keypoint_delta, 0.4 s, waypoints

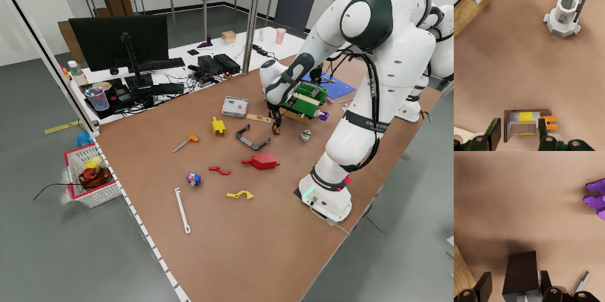R 661 701 1219, 22 94 -25, 72 1 69, 54. L 332 686 865, 38 93 3, 6 0 -100, 42. Camera 752, 5 74 67, 100 -7 0

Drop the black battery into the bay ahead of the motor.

R544470475463513550457511542 L539485496432518496428518496
